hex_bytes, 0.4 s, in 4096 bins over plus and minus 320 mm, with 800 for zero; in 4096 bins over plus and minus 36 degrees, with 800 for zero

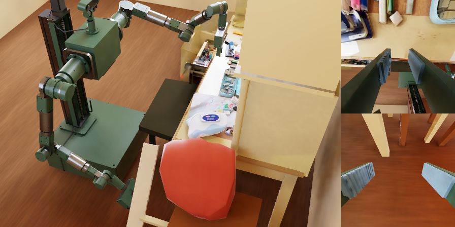R -153 1865 1217, 67 70 -25, -35 -1 -94, 86. L 272 1239 1809, 0 100 0, -30 0 -95, 30. Base. Camera 1308, 0 69 73, 100 0 0

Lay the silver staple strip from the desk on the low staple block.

800800800800800800003800800800800800800A5B86F7C6800
